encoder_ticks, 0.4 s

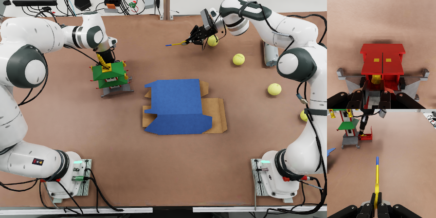R joints 3 59 24 -68 44 123 -109, 687 -111 112, -13 82 -56, 99 15 -1, 7. L joints -12 32 -6 -107 -8 117 -23, 498 333 53, -40 -7 -91, 18 -98 0, 23. Camera -81 21 1039, 35 1 -94, 0 -100 -1
2082,2722,2317,1269,2544,3450,803,7,1913,2417,1981,834,1961,3379,1792,23

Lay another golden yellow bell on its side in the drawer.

2082,2722,2317,1269,2544,3450,803,0,1914,2402,1982,849,1958,3349,1790,23
